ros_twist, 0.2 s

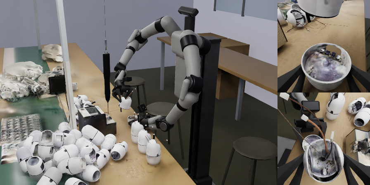R 365 -38 143, -4 80 -60, 96 19 18, 67. L 335 23 27, 40 -89 -23, -91 -41 0, 68. Camera 930 1692 857, -33 -88 -34, -94 35 0

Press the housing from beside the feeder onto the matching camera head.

right_twist: {linear: {x: -0.045, y: 0.021, z: 0.004}, angular: {x: 0.34, y: 0.44, z: -0.40}}
right_gripper: {position: 0.057}
left_twist: {linear: {x: 0.000, y: 0.000, z: 0.000}, angular: {x: 0.00, y: 0.00, z: 0.00}}
left_gripper: {position: 0.060}
